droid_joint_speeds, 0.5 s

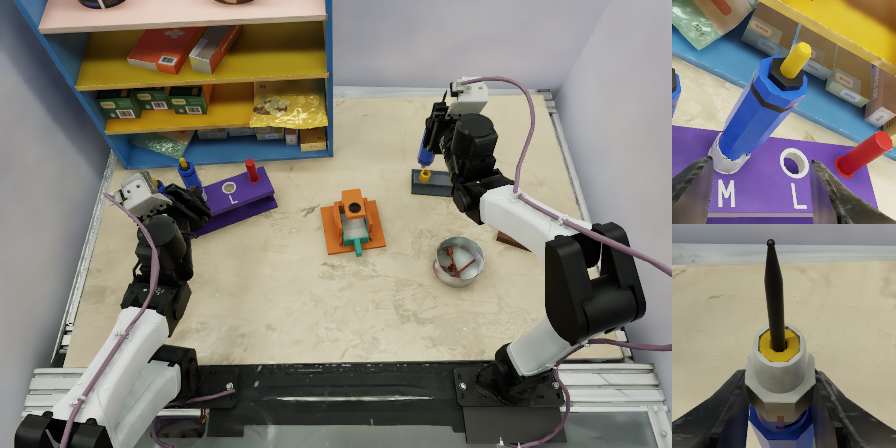R joints 17 92 56 26 12 6, 480 -188 214, 98 8 -18, 7 -99 -7, 28. L joints -10 45 19 19 -23 -28, 316 306 196, 96 24 -12, 27 -86 42, 45. Camera -165 22 949, 49 0 -87, -1 -100 0

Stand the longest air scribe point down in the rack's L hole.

[0.21, 0.14, 0.45, -0.36, 0.08, 0.44, 1.00, 0.03, -0.22, 0.15, -0.34, 0.02, -0.41, 0.40]
